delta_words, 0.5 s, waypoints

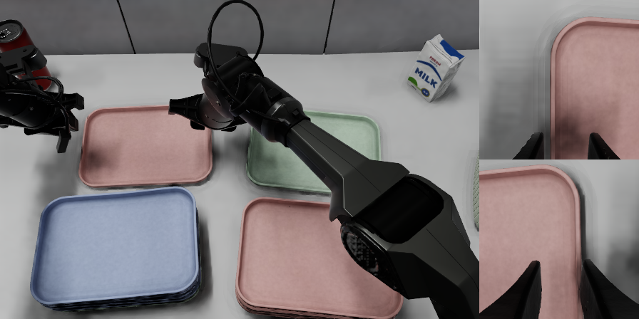R -61 645 449, -24 89 38, 97 24 4, 23. L -301 642 437, 23 94 23, 97 -25 7, 23. Camera 724, -1 87 50, 100 1 0

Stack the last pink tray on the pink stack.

R left 1 down 63 away 4 tipaway 0 open 1 L right 4 down 65 away 3 tipnear 2 cw 1 open 1
